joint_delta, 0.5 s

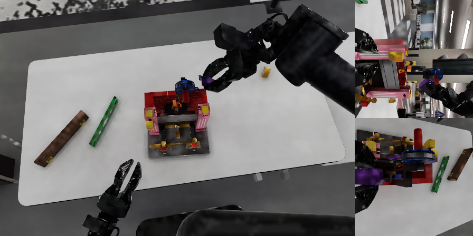R joints -51 -43 51 -102 -11 49 64, 492 -106 254, 7 56 -83, 99 -12 1, 26. L joints 9 48 -56 -78 22 -59 13, 305 161 154, 82 -57 0, -57 -82 -2, 16. Camera 141 58 925, 35 -7 -93, -19 -98 0

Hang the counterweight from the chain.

R507517508494505517483474 L500500500500500500500499
